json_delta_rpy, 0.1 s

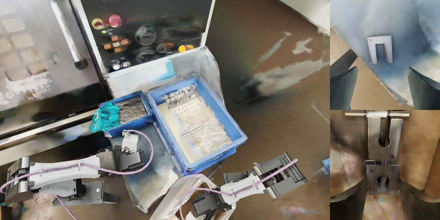R -79 -188 45, -17 17 -97, 75 66 -1, 48. L 97 156 192, 46 -10 -88, -24 -97 -1, 73. Camera -96 4 1068, 46 -2 -89, -6 -100 0

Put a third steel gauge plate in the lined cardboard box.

{"right": {"grip": 0.03}, "left": {"position": {"x": 0.7, "y": 0.2, "z": -0.6}, "rotation": {"roll": -0.1, "pitch": 0.0, "yaw": 0.3}, "grip": 0.86}}
